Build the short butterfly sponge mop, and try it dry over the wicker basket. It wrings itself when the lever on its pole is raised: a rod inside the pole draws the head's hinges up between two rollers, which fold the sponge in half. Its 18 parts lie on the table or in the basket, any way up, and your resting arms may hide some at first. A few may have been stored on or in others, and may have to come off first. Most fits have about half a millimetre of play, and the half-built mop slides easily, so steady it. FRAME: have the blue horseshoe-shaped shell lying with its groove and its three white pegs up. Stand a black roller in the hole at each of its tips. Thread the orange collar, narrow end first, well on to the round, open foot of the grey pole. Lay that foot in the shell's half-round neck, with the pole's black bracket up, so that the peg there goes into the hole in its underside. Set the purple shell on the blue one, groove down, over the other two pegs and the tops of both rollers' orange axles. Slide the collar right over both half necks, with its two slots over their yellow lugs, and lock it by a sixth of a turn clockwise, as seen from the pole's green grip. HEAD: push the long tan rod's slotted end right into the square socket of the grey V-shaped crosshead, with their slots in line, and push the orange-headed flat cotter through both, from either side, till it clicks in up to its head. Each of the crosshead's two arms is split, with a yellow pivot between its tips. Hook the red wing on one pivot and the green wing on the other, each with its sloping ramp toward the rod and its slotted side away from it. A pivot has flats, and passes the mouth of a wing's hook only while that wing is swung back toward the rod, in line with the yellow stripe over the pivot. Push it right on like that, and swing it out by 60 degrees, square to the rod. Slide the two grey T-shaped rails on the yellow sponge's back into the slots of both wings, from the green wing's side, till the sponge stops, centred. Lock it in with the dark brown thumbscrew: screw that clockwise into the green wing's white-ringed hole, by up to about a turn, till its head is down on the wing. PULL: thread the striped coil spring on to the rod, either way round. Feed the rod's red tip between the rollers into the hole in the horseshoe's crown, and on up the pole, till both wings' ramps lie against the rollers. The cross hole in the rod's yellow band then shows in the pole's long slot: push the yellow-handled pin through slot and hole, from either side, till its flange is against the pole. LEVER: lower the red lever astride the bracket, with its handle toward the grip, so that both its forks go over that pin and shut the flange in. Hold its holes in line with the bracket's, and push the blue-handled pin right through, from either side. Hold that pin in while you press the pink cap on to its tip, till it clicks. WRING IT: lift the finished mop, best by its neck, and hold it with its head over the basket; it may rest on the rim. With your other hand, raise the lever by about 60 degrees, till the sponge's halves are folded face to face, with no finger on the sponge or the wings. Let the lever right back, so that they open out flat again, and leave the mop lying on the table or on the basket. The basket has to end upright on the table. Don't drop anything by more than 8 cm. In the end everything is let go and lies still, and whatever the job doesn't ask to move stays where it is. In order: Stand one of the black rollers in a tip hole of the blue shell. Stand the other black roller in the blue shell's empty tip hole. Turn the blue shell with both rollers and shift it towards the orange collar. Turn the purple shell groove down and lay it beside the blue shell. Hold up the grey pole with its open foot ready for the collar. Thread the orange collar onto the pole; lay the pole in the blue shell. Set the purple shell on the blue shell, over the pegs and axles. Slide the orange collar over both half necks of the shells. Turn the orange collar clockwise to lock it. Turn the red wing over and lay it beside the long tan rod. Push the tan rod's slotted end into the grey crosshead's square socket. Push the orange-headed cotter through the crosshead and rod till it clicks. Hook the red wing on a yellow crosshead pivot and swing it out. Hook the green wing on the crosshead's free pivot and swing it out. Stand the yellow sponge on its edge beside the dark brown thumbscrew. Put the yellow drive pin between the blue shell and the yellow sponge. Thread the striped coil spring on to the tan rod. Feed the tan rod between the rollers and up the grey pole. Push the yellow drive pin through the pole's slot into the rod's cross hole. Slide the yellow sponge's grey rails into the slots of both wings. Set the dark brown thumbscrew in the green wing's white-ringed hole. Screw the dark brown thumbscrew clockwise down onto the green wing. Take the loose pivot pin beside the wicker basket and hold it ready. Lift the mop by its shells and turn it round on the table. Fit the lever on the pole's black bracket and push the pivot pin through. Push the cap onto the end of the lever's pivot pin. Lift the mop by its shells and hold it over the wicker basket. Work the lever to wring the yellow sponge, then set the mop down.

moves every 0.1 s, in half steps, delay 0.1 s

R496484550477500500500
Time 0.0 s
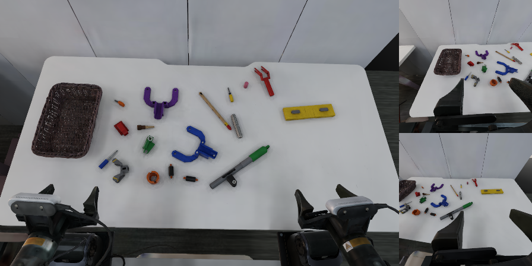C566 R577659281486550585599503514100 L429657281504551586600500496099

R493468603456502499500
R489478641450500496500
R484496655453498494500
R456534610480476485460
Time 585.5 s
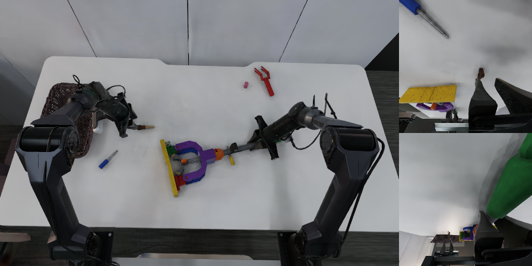C566 R552723333448585489526504404021 L444715355533594507481499598035

L509532496
L507528496
L505528497
L505530497
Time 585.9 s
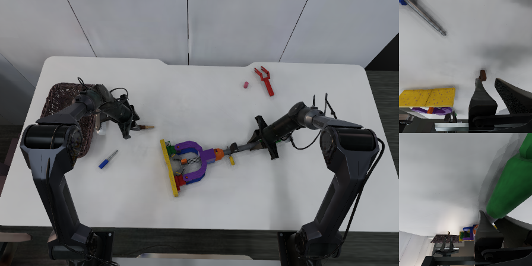C566 R552723333448585489526504404021 L446719355533594507481499598035

L507530496
L507528496
L505522495
L502516493
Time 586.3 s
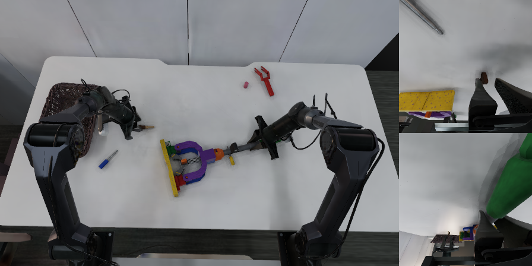C566 R552723333448585489526504404021 L447721356533594507481499598035

L500514494
L500514494
L500514494
L500510494
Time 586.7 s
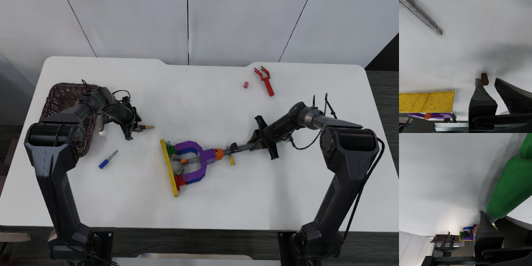C566 R552723333448585489526504404021 L447722355533594507481499598035

L501506496
hold
hold
hold
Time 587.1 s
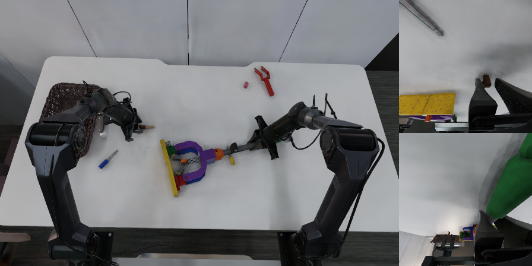C566 R552723333448585489526504404021 L447723355533594507482499598035

L500500500498500500466
L500500500498500500466
L500500500500500500481
L499498502500500500493
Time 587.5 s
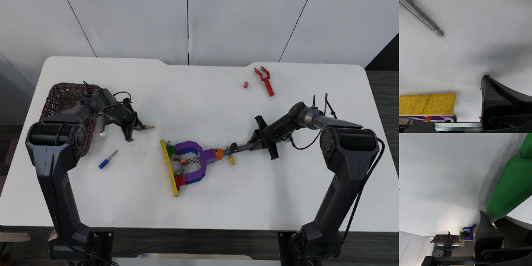C566 R552723333448585489526504404021 L447724355533594507482499598008

L499498502500500500493
L499498502500500500493
hold
hold
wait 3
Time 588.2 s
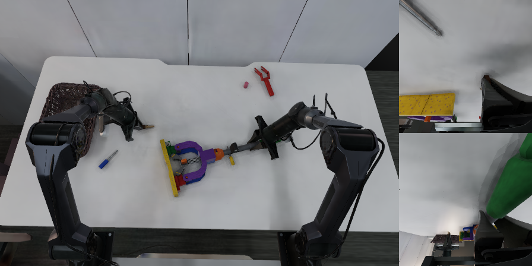C566 R552723333448585489526504404021 L447723355533594507482499598008

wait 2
L500476498
L500450498500500502493
L507418494519514510493
L514392492539530517493
L522388488554542523493
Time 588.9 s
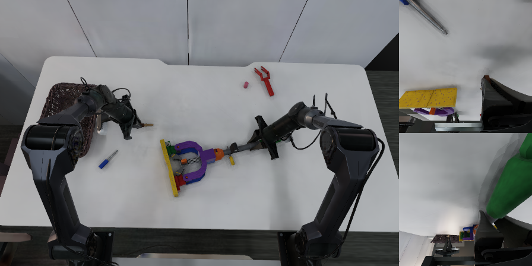C566 R552723333448585489526504404021 L447716354531595509486496599008

L525394485560550526493
L525412485561554530493
L525426485560556532493
L527444485556558533493
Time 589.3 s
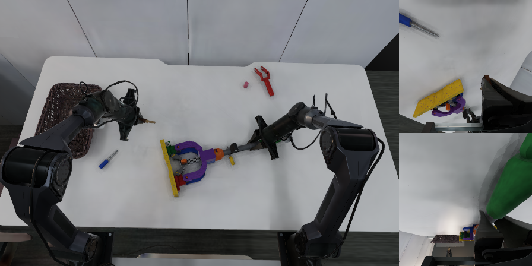C566 R552723333448585489526504404021 L452699351523592530515466593008

L529456484555560536493
L531468484555562536493
L532476481553564536493
L532482481553564536493
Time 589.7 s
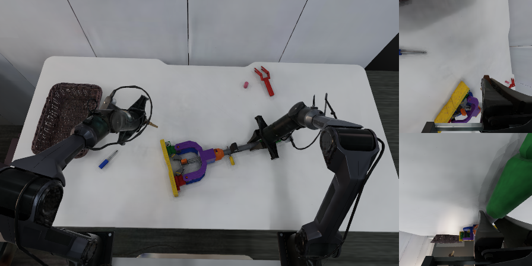C566 R552723333448585489526504404021 L458693347520586547551450570008

L535484483551564537493
L537484482553564536493
L539484482553564536493
L542484479554566534493
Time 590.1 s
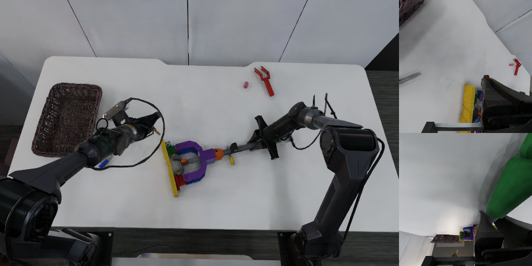C566 R552723333448585489526504404021 L463693342523577560580450533008

L542482479554564534493
L543484476556564531493
L545486474556566531493
L548494471555566529493
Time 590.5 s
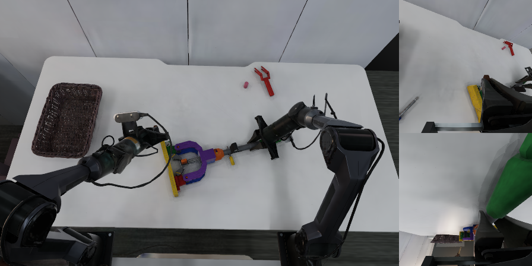C566 R552723333448585489526504404021 L470693337535564569593466484008

L552506468553566530493
L555524463551568528493
L556534459549568529493
L540520471534548518493
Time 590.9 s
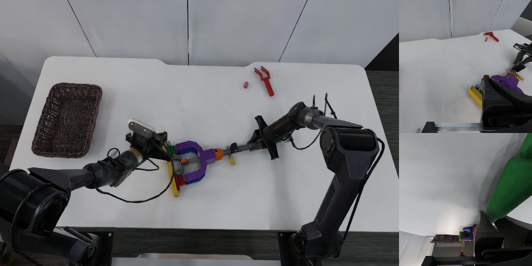C566 R552723333448585489526504404021 L477697332549554568585488449008

L521504484520526507493
L509494496510508499493
L503494497505502497493
L501496496
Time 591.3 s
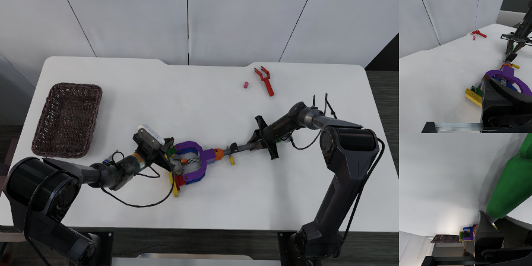C566 R552723333448585489526504404021 L481699329557551565576499435008

L500496498
hold
hold
hold
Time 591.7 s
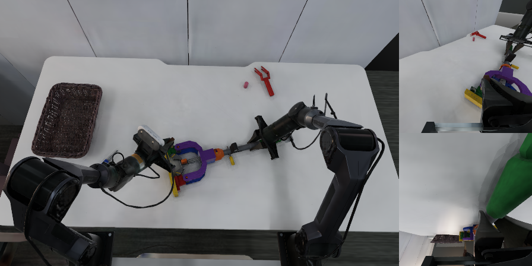C566 R552723333448585489526504404021 L481698328558549565575499434008

hold
hold
L490500509499500502493
L483500515
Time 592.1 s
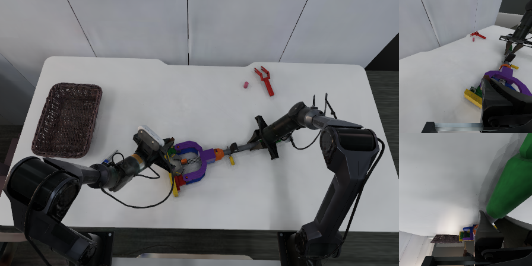C566 R552723333448585489526504404021 L480698329557549566576499435008

L487502514
L491498515499502502493
L494498516
L490498519499500504493
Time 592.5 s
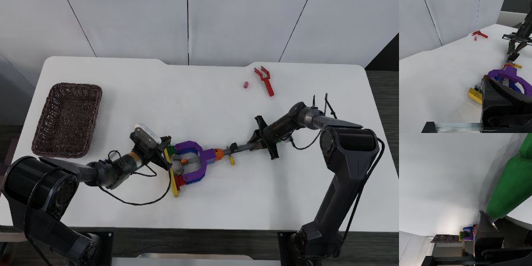C566 R552723333448585489526504404021 L478699331557550565576500435008

L494498516
L495506512
L498510509
L500508508
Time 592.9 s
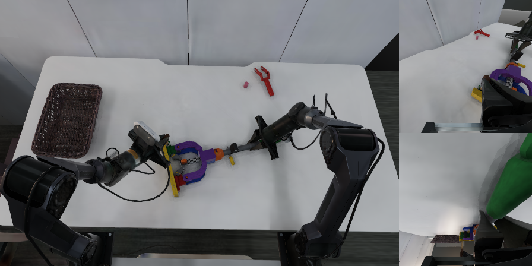C566 R552723333448585489526504404021 L476700332555552565576500435008

L504500507
L504494507
L504492507
L504492507
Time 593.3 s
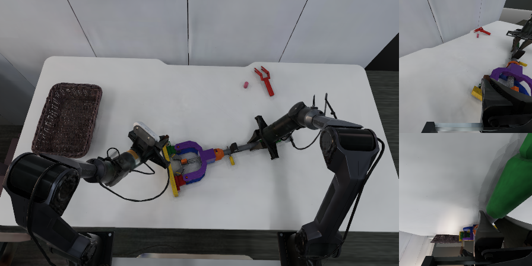C566 R552723333448585489526504404021 L476701332555552565576500435008

L504494507
L503494505
L503496503
hold
hold
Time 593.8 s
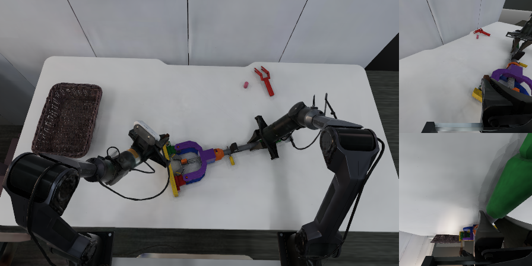C566 R552723333448585489526504404021 L477700333556551565576500435008

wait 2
L500504500
L502510500
L502514500
L502514500
L500516500
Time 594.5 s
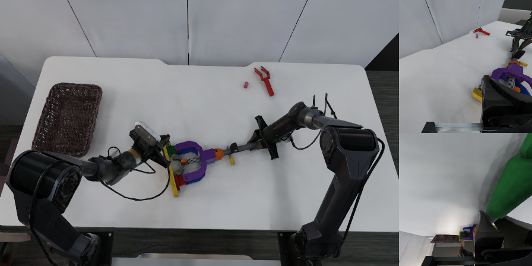C566 R552723333448585489526504404021 L477702333556552565575501434008

L499518502
L498518500
L498518500
L498518499
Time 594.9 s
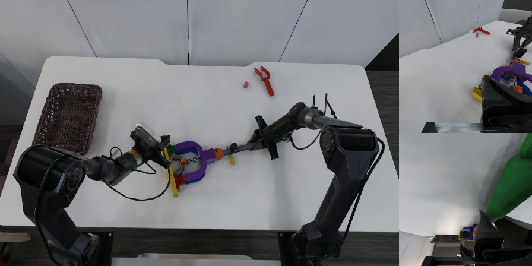C566 R552723333448585489526504404021 L477704333556551565575501434008

L498518499
L497520497
L497516497
L498512499
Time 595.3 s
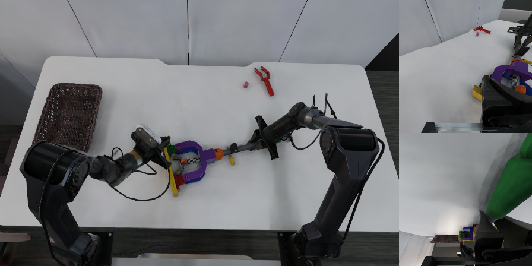C566 R552723333448585489526504404021 L477706333556551565575501434008

L498508499
L498504499
L498504499
L498504499
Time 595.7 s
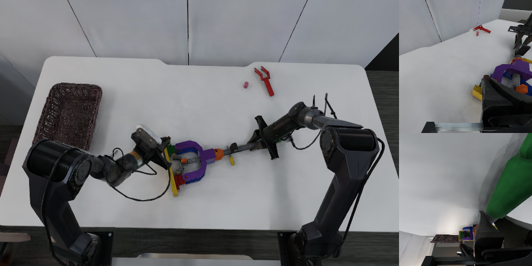C566 R552723333448585489526504404021 L477707333556551565575501434008

L498504499
hold
hold
hold
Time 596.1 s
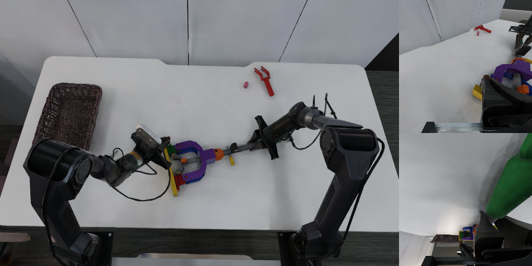C566 R552723333448585489526504404021 L477707333556551565576501435008

hold
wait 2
L500500498500500500517
L500500498500500500517
L500500498500500500512
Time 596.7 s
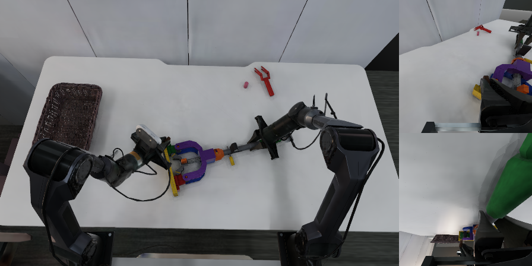C566 R552723333448585489526504404021 L477707333556551565576501435018

hold
hold
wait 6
L487488483
L473476468
